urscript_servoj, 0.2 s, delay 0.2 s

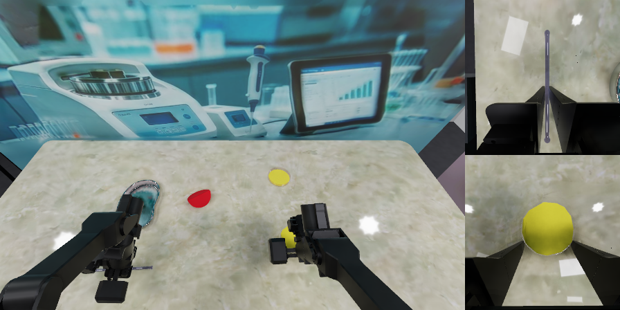R joints 4 79 38 -24 -1 0, 291 -200 28, 42 4 -91, 8 -100 -1, 77. L joints 2 86 48 -53 -17 -91, 227 281 29, -2 29 -96, 100 6 -1, 5. Camera 13 -18 701, 69 1 -72, 1 -100 0
servoj([0.0660, 1.3703, 0.6571, -0.4260, -0.0166, -0.0010]) # right
rq_move(28) # right
servoj([0.0414, 1.5041, 0.8401, -0.9169, -0.2899, -1.5890]) # left
rq_move(241) # left

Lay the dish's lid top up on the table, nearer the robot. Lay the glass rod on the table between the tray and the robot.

servoj([0.0642, 1.3949, 0.6474, -0.4025, -0.0195, -0.0051]) # right
rq_move(44) # right
servoj([0.0444, 1.5196, 0.8220, -0.8853, -0.2864, -1.5879]) # left
rq_move(255) # left
